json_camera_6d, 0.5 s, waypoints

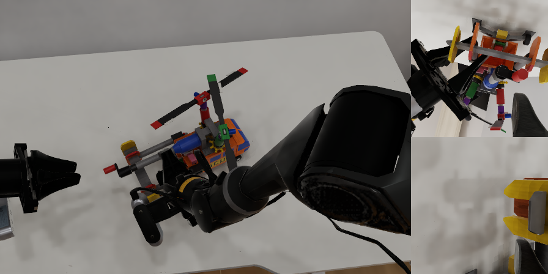R -75 87 705, -42 -4 91, -37 -91 -21, 26. L -238 65 640, 82 1 57, -44 -62 65, 23. Camera 718, 0 -51 -86
{"right": {"position": [-0.075, 0.087, 0.705], "rotation": [-0.831, 0.422, -0.363, -0.368, -0.906, -0.211], "gripper": 0.026}, "left": {"position": [-0.238, 0.065, 0.640], "rotation": [-0.357, 0.785, 0.506, -0.444, -0.620, 0.647], "gripper": 0.023}}

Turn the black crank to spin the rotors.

{"right": {"position": [-0.075, 0.090, 0.704], "rotation": [-0.832, 0.417, -0.366, -0.371, -0.909, -0.192], "gripper": 0.026}, "left": {"position": [-0.238, 0.065, 0.640], "rotation": [-0.358, 0.785, 0.507, -0.444, -0.620, 0.647], "gripper": 0.024}}
